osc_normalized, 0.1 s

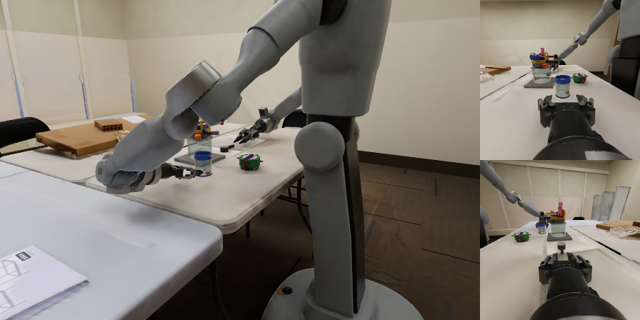R 488 -252 29, 17 95 -25, 98 -18 1, 31. L 400 197 34, -2 -96 -26, -100 2 0, 80. Camera -246 975 371, 49 -82 -29, -86 -51 0

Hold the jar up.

[0.000, 0.000, 0.000, 0.000, 0.000, 0.000, 0.36, 0.000, -0.006, 0.001, 0.000, 0.000, 0.000, -0.58]
